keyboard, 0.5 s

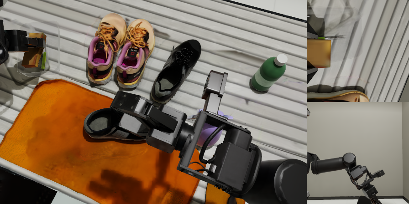R -70 435 148, -92 -3 39, -3 100 1, 106. L -349 709 437, 23 86 46, 97 -22 -8, 46. Camera 826, 0 94 34, 100 0 0

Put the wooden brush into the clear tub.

L> a37 f19 w19 k2 q3 j12 x46
